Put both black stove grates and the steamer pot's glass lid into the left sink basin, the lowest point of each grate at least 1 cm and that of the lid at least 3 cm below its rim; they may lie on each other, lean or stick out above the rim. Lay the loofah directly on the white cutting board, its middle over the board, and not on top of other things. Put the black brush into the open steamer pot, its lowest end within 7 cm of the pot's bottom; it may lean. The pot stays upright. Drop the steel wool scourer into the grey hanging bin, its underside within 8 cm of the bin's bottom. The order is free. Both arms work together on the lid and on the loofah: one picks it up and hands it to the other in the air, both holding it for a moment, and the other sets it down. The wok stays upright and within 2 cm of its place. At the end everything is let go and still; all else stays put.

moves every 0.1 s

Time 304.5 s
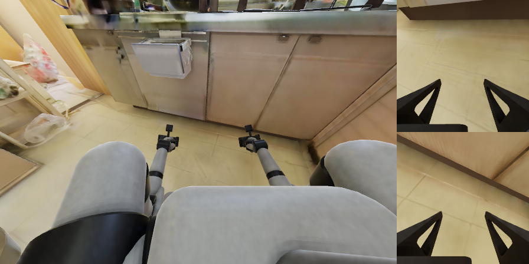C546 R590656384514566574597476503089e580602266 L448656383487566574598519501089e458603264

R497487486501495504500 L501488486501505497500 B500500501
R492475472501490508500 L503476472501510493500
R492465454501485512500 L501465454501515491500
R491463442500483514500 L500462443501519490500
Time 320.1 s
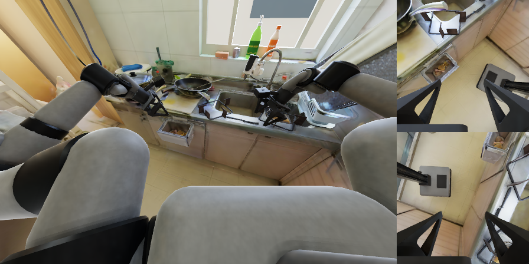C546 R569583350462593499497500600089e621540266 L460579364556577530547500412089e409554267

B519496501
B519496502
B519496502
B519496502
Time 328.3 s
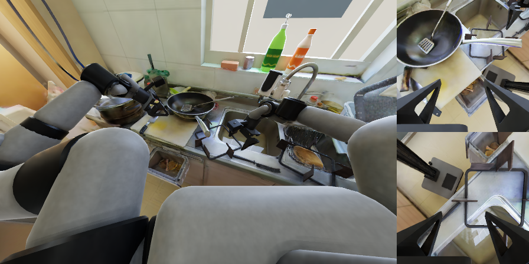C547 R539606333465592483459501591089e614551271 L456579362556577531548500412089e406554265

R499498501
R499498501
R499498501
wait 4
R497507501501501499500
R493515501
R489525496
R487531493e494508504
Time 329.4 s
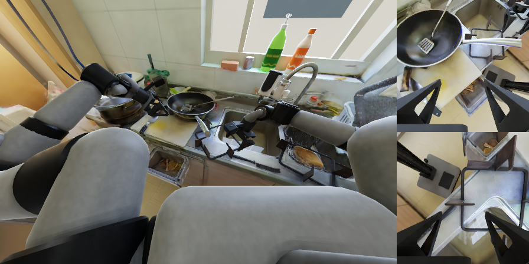C547 R536613334466593486459499591089e613554272 L456579362556577531548500412089e406554265

R489529493e495504504
R492520496
R496506502502501500460
R498503499500501500460
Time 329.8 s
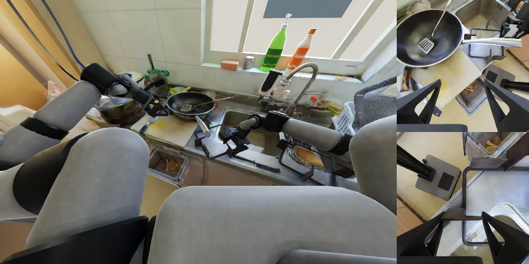C547 R534619333465593486460499591071e611556274 L456579362556577531548500412089e406554265

R500501498499501500460
R500501498499500500460
R500500498499500500460
R500500498499500500460
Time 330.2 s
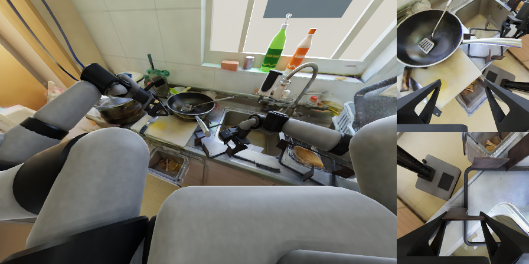C547 R534620334465593486460499592066e611556273 L456579362556577531548500412089e406554265

R500500498
R500500498
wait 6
R503492498
R506485497500501500490
R518479506499506499490
R529476516499511499490
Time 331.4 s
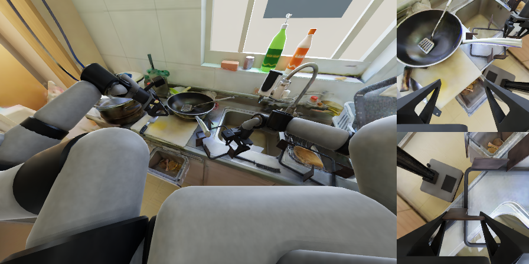C547 R537617331464592482464504593066e613553272 L456579362556577531548500412089e406554265

R542475533500517497490e506470498
R548477542500520496490e503474501
R549480547499521497490
R545482545497521499490
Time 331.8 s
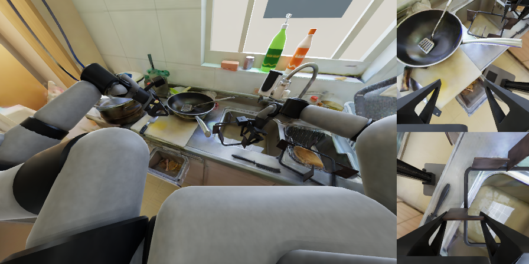C547 R557613345464592487493511599066e614547273 L456579362556577531548500412089e406554265

R539487541494519501490
R534492540494517502490
R522507532496512502490
R514517526500508501490
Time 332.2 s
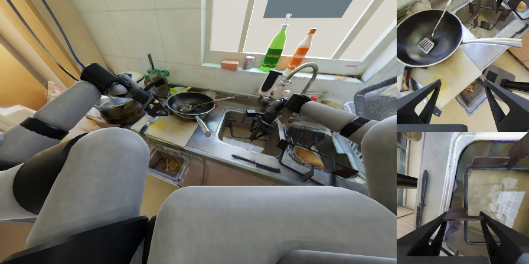C547 R571618357460591485516523596066e610552278 L456579362556577531548500412089e406554265

R502530516502502502490
R499540512e489518509
R499545511503500500490e487519510
R499542512503500500490
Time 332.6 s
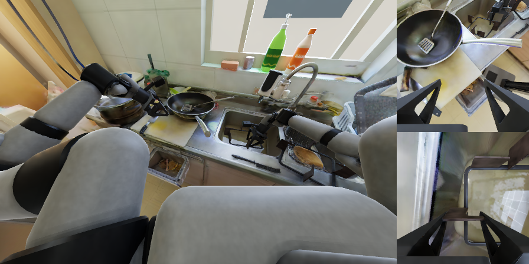C547 R572639357460590483517525595066e605561281 L456579362556577531548500412089e406554265

R499537514505500500490
R497534514505499501490
R498526514504500501490
R499519515504501500490
